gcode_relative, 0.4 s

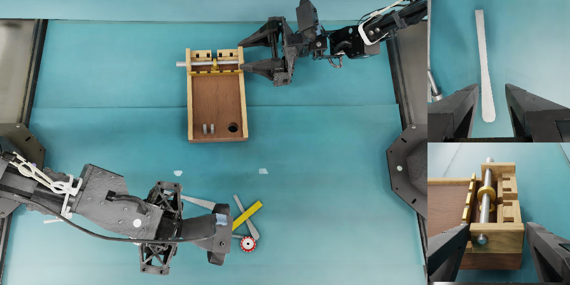R 259 -64 51, -5 99 -14, 100 5 -1, 45. L -118 91 43, -1 0 -100, -99 12 1, 22. Camera -134 -1 685, 28 1 -96, 1 -100 0

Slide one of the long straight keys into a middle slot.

T1 G91 G1 X0.0 Y0.0 Z0.0 A0.0 B0.0 C0.0 S0.0
T2 G91 G1 X-1.5 Y0.8 Z-0.5
